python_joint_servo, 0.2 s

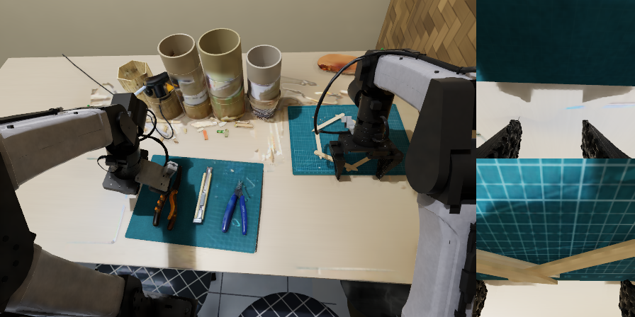R joints 6 138 109 -87 1 -1, 348 -196 14, -45 -5 -89, 11 -99 1, 91. L joints 10 94 52 -46 -22 97, 254 338 34, -3 37 -93, -100 -5 1, 43. Camera 44 2 572, 49 14 -86, 15 -99 -8
right.servo_j([0.098, 2.402, 1.896, -1.521, 0.013, -0.017])
right.gripper.move(0.091)
left.servo_j([0.168, 1.639, 0.907, -0.796, -0.385, 1.695])
left.gripper.move(0.043)

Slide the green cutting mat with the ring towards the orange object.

right.servo_j([0.099, 2.465, 1.974, -1.414, 0.013, 0.011])
right.gripper.move(0.092)
